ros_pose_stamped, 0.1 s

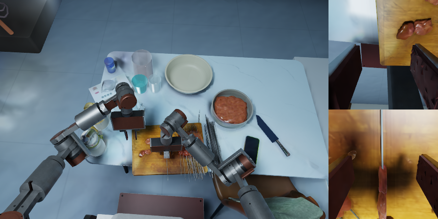R 430 -18 70, 1 0 -100, -11 99 0, 50. L 469 158 157, -34 -4 -94, 12 -99 0, 38. Camera 42 -32 1258, 47 3 -88, 6 -100 0
right_pose: {position: {x: 0.4300, y: -0.0182, z: 0.0704}, orientation: {x: -0.057, y: 0.998, z: 0.000, w: 0.003}}
right_gripper: {position: 0.0504}
left_pose: {position: {x: 0.4694, y: 0.1580, z: 0.1567}, orientation: {x: 0.983, y: 0.058, z: -0.171, w: 0.013}}
left_gripper: {position: 0.0382}

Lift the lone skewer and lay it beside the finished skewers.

right_pose: {position: {x: 0.4262, y: -0.0226, z: 0.0929}, orientation: {x: -0.057, y: 0.998, z: 0.000, w: 0.002}}
left_pose: {position: {x: 0.4694, y: 0.1578, z: 0.1568}, orientation: {x: 0.983, y: 0.058, z: -0.171, w: 0.013}}
left_gripper: {position: 0.0386}
